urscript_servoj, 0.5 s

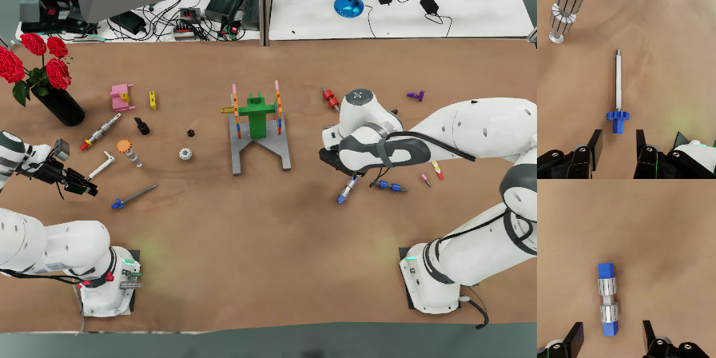R joints 35 -2 5 -146 2 134 -102, 298 -266 112, -18 -9 -98, 61 77 -18, 64. L joints 9 -6 27 -157 -24 115 100, 246 591 107, -17 -66 -74, -67 -47 57, 34. Camera -177 3 1172, 39 0 -92, -1 -100 0
servoj([0.6107, -0.0272, 0.0791, -2.5541, 0.0296, 2.3349, -1.7880]) # right
rq_move(62) # right
servoj([0.1587, -0.1019, 0.4643, -2.7340, -0.4151, 2.0065, 1.7523]) # left
rq_move(152) # left

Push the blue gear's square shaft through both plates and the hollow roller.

servoj([0.6251, 0.0289, 0.0945, -2.5283, -0.1006, 2.3044, -1.7018]) # right
rq_move(63) # right
servoj([0.1589, -0.0218, 0.4636, -2.7256, -0.3941, 2.0400, 1.7420]) # left
rq_move(150) # left
